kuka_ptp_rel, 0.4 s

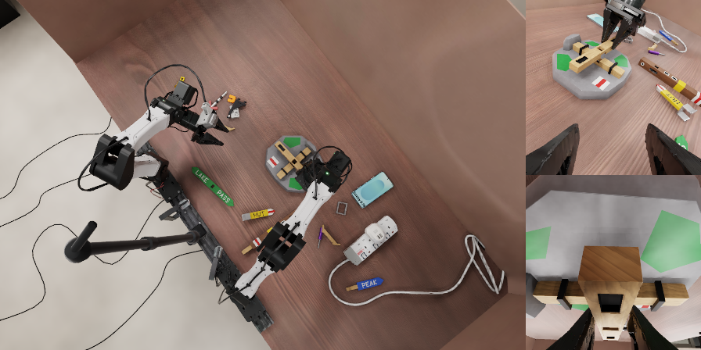R joints 18 130 106 -60 -29 101, 418 -32 71, -6 49 -87, -99 -11 0, 22. L joints 25 73 36 -40 68 60, 255 199 155, 48 -80 -37, -77 -58 26, 50. Camera 181 -132 1406, 8 12 -99, 81 -58 0

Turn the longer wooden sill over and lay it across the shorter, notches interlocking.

R: PTP_REL {A1 0.05, A2 0.32, A3 -0.71, A4 1.06, A5 0.00, A6 0.06}
R: GRIP(10.5)
L: GRIP(49.7)
